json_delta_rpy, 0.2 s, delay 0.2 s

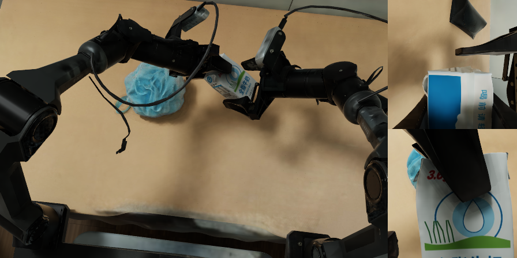R 333 -88 165, 15 78 -60, 94 -31 -16, 99. L 355 -45 176, 6 -84 -54, -2 -54 84, 37. Camera 2 -29 949, 27 3 -96, 12 -99 0

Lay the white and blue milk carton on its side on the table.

{"right": {"position": {"x": 0.4, "y": 0.1, "z": -1.0}, "rotation": {"roll": -0.2, "pitch": 0.1, "yaw": 0.0}, "grip": 0.44}, "left": {"position": {"x": -1.0, "y": 0.0, "z": -0.4}, "rotation": {"roll": -0.1, "pitch": 0.2, "yaw": 0.1}, "grip": 0.00}}
